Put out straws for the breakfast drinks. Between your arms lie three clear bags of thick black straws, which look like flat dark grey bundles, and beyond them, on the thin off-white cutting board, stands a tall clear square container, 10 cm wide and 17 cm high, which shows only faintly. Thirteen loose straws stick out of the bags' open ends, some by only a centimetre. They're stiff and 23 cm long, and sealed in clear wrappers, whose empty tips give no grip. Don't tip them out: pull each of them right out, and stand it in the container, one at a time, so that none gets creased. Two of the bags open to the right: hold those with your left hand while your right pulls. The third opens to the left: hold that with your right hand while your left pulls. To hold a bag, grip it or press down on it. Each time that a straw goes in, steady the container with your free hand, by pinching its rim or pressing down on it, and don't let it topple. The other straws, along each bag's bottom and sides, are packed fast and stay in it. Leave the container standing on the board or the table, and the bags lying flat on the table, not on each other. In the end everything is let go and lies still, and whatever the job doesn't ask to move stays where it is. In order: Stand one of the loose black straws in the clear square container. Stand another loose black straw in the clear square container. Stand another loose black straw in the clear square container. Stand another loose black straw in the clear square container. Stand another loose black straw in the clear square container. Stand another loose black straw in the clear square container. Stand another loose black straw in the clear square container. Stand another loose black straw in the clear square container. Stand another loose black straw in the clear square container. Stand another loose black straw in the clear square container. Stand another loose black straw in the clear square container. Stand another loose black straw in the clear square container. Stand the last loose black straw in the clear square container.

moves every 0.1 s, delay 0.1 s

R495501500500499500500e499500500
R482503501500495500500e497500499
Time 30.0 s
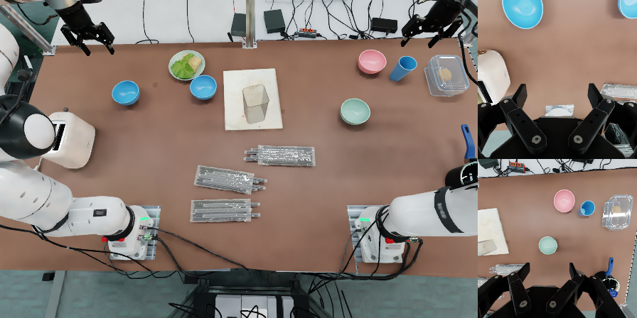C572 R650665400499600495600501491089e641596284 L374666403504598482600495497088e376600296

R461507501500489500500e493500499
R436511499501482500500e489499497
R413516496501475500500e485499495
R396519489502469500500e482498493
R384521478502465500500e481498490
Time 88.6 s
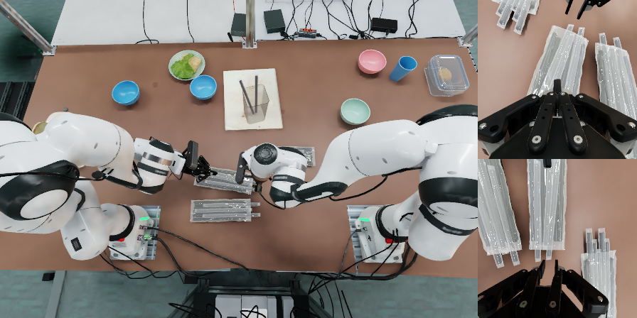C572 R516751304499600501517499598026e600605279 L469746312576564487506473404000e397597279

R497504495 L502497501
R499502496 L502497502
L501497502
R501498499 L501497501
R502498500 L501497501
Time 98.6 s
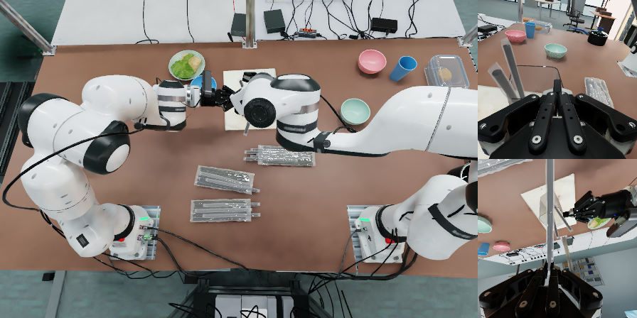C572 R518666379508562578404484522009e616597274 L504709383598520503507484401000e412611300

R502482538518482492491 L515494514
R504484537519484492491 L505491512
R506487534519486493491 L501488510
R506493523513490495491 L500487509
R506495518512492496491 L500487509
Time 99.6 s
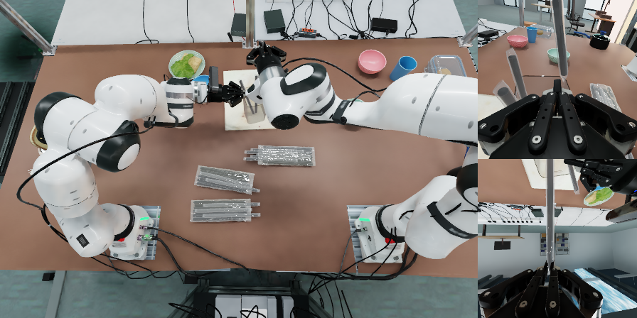C572 R517655402488524596401496488009e617598278 L510709387598518504506485401000e415614302

R507498508506497498491 L499498498
R507498508506497498491 L499498498
R508498509506497498491 L499498498
R509499507505498498491 L499499498
R508500505502499498491 L499499498
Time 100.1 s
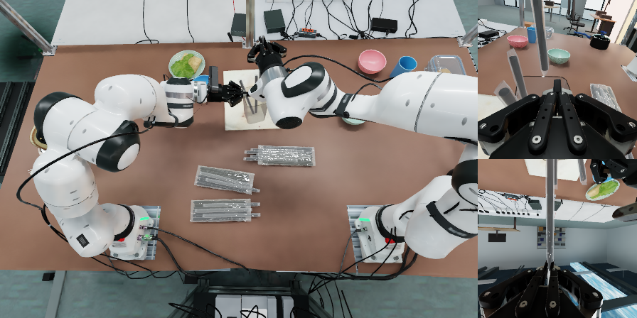C572 R517653405484515597401500484009e616598279 L510708388598518504506485401000e415614302

R508500502 L499500497
R507500500 L499500497
R507500500 L499501497
R507500500 L499501497
R506500499 L499500498
R505499498
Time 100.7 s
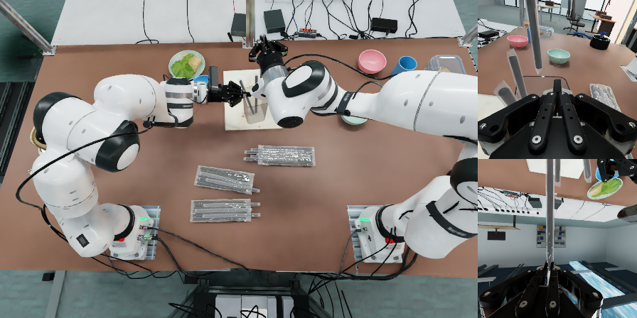C572 R518654407484514598401501483009e616598280 L509708387598518504507485401000e415614302

R503499497
R502498496
R502497496
R502497497
R501498498
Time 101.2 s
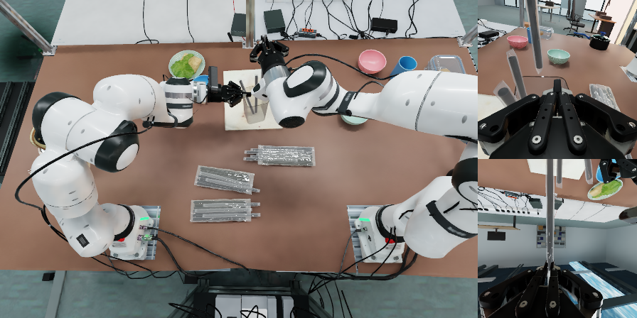C572 R519654406483515598401501483009e617598279 L509708387598518504507485401000e415614302

hold
hold
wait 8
R493500500 L499508498499501501500
R487500499 L498516497498501502500
R479500497 L497523497498501503500
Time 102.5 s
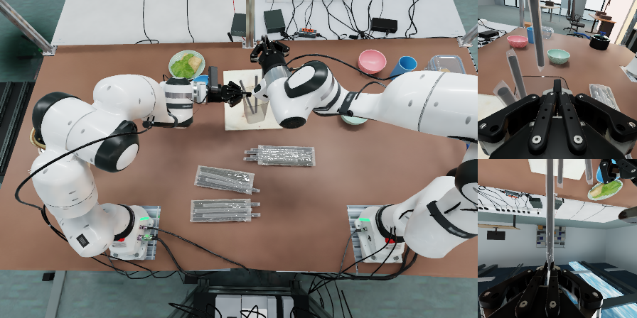C572 R519653406483515597402502483009e617598279 L509708387598518504507485401000e415614302

R472499497 L497528497497501504500
R471501499 L497531498497501504500
R472504501 L498532499497501504500
R478509503500503501491 L499525500498500503500
R483513503500503501491 L500518502
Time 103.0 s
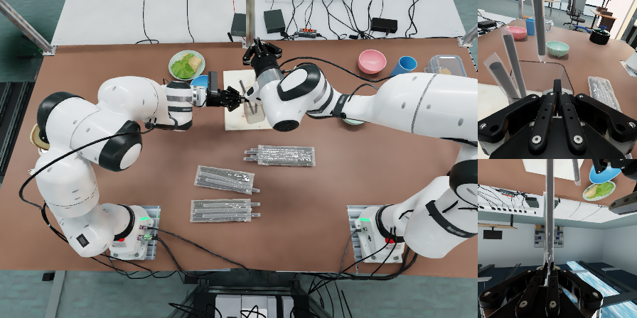C572 R512653403481514597402502481009e615599280 L507715385598521503507482402000e416615303

R489523504500503501491 L500516503
R492531504500503502491 L500516503
R493539503500503502491 L500516502
R493544502501502503491 L500516503
R493546501502501503491 L500515503
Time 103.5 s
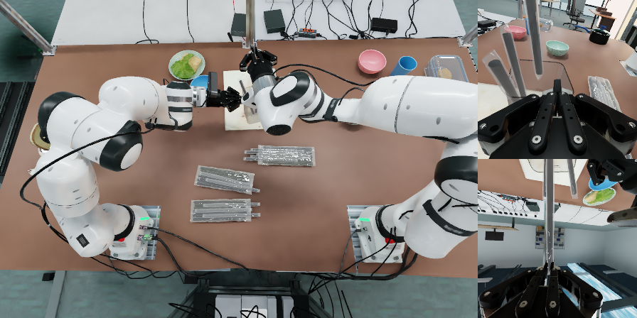C572 R510663404483516597402503482009e610602283 L507715385598521503507482402000e416615303

R494547500502501503491 L501515502
R495546500502501502491 L501515503
R495544499502500502491 L501515503
R495544499502500502491 L501515503
R495542499503500502491 L501515503
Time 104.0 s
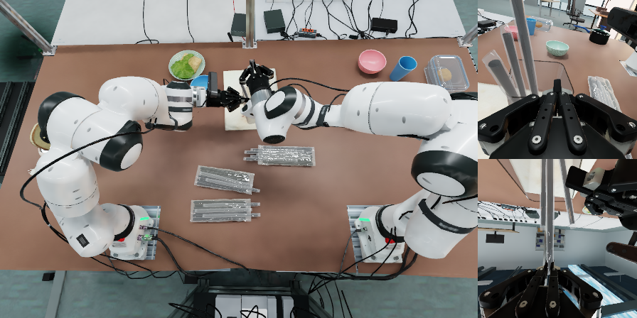C572 R509682404483517597402503483009e604606287 L507715385598521503507482402000e416615303

R495530499503500502491 L501515503
R495526499503500503491 L501515503
R495522499503500503491 L501515503
R495520500503500503491 L501515503
R495517500503500502491 L501515503
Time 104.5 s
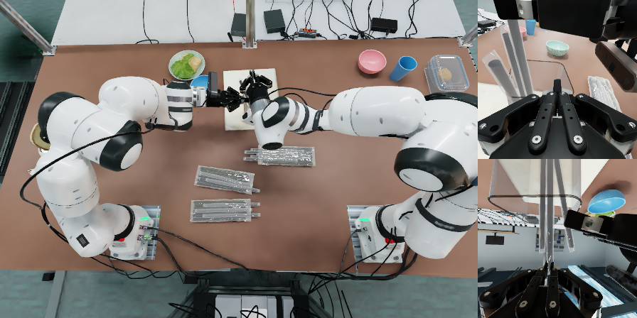C572 R510695404484517597402503483009e599610290 L507715385598521503507482402000e416615303

R495515500503500502491 L501515503
R494512500503500502491 L501515503
R494510500503500503491 L501515503
R493508500503500503491 L501515503
R493508501503500503491 L501515503
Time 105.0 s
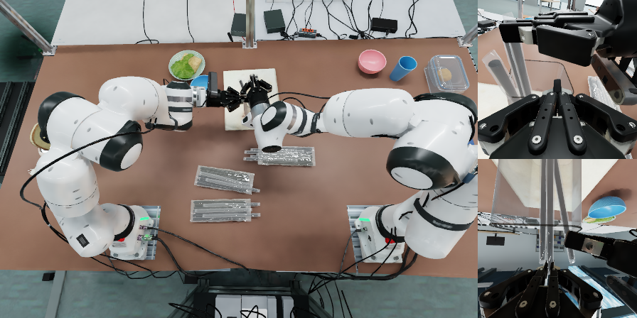C572 R510701404484517597401503483009e597612292 L507715385598521503507482402000e416615303

R493508501503500502491 L501515503
R493507501503500502491 L501515503
R492504501503499502492 L501515503
R492501501503499503492 L501515503
R492499502503499503492 L501515503
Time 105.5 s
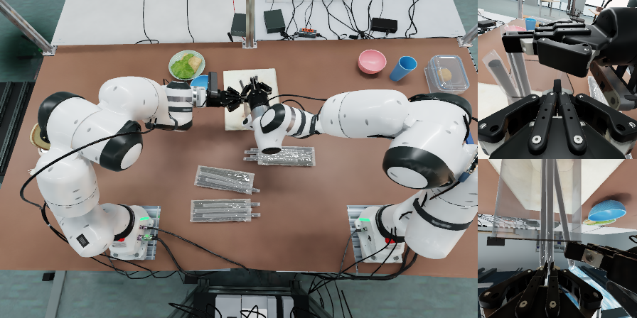C572 R510704404484517597401503483009e596614292 L507715385598521503507482402000e416615303

R492498502503500503492 L501515503
R493499502503500503492 L501515503
R493499502503500502492 L501515503
R493499502503500502492 L501515503
R495500502 L501515503
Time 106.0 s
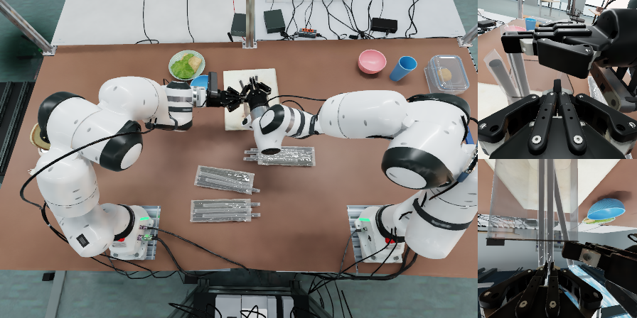C572 R509703403484516597401502483009e595614292 L507715385598521503507482402000e416615303

R497500502 L501515503
L501515503
L501515503
L501515503
L501515503
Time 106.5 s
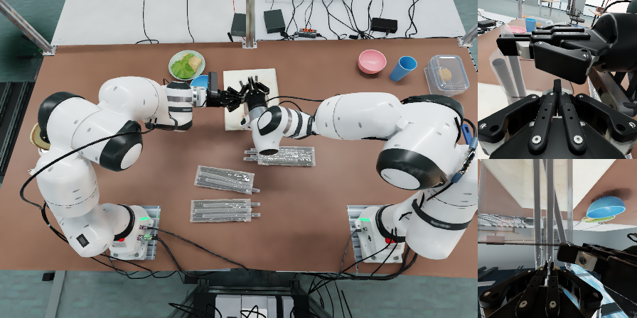C572 R508704404484514598401501483009e593615292 L507715385598521503507482402000e416615303

L501515503
L501515503
R501500498499500500517 L501515503
R501499498499500500518 L501515503
R502499496499500500518 L501515503
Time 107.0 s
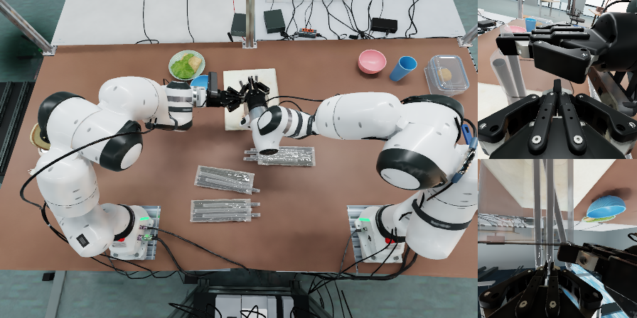C572 R508704404484514598401501484013e593615292 L507715385598521503507482402000e416615303

R502499495499500500508 L501515503
R504498484 L501515503
R507496473 L501515503
R513496462494503505500 L502505504500500501500
R520495454489506510500 L504494505501500500500
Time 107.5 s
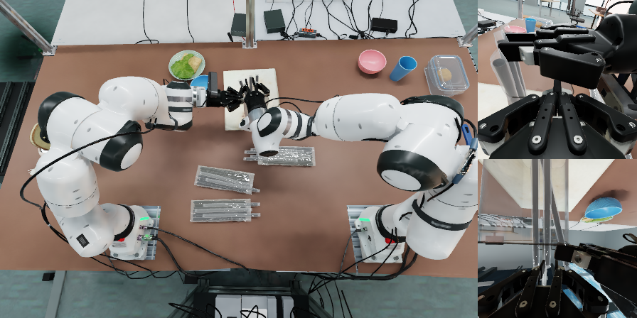C572 R507704402483514597402500482026e594614291 L507715385598521503507482402000e416615303

R527494449485510513500 L505481507503500498500
R530494446482511515500 L506468508504500496500
R530496445481511515500 L500465507504500496500
R530498445480511515500 L493464504504500496500
R530500446479512514500 L479469497503500497500
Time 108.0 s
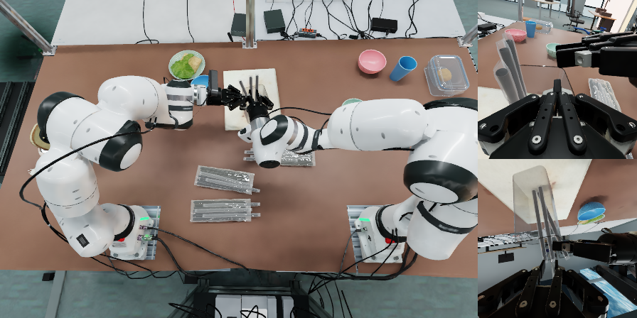C572 R511703386489528595402481494026e600607284 L508713386598520503506483402000e416615303

R529502446479513514500 L468475490503500498500
R527503446479513514500 L462482480502501499500
R525504445479513514500 L461485472501501499500
R524506444479514513500 L466488465501501500500
R523507444479514513500 L470490461501501501500
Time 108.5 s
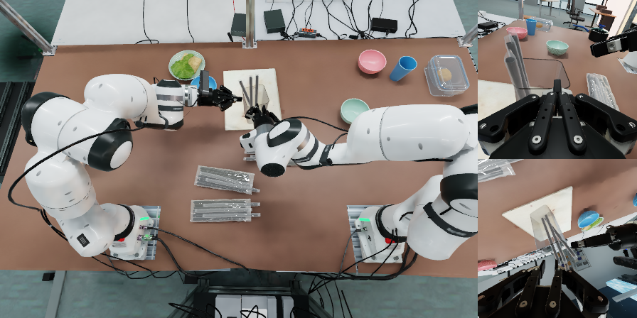C572 R518704368496550587408464516026e609600277 L498712383598522503507484402000e411611301

R521508444479514512500 L477492458501502503500
R520509445479515512500 L480494457500502504500
R519510446479515511500 L484496457500501505500
R517511446479516511500 L487497457501501505500
R515513446479516510500 L488498456501502506500
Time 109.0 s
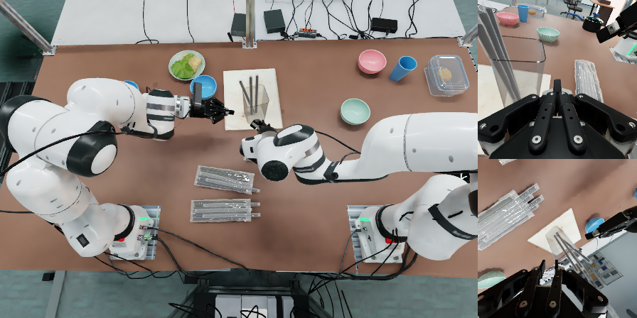C572 R522708350501570571421457543026e616597272 L490717370596528500506481402000e406606296

R513514447479516509500 L488499456501502506500
R511516447479517509500 L488498457501502505500
R509517448479517509500 L488498457501502505500
R507519449480518508500 L489499457501502505500
R506520450481519508500 L489499457501502505500
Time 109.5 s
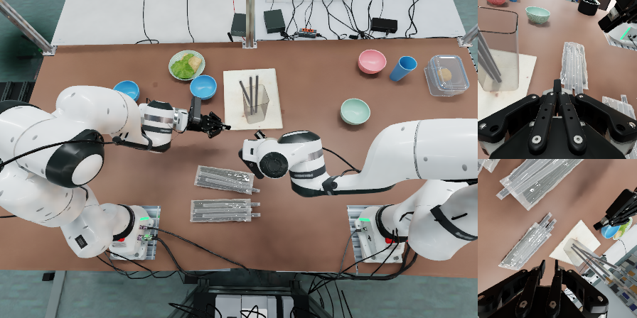C572 R524714333505586551438463569026e618596269 L486724355593538497505480402000e403602291

R503522451482520508500 L490498457501502505500
R501525451482521508500 L490498457501502505500
R498528452482521507500 L490498457501502505500
R495531454482522507500 L490498458501502505500
R492534456483523506500 L490498459501501505500
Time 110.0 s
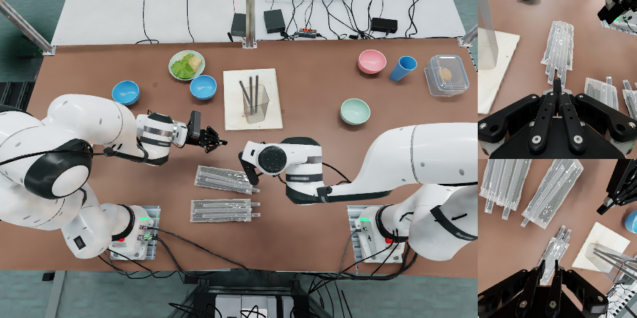C572 R524722318506595530462475589026e617596269 L481731340588547494505478403000e400599286

R490536457484523506500 L491498459501501505500
R488538458485524506500 L491498460501501504500
R486538459486524506500 L492498461500500504500
R485538461487524506500 L492499462500500504500
R485536465489523505500 L493499464501499503500
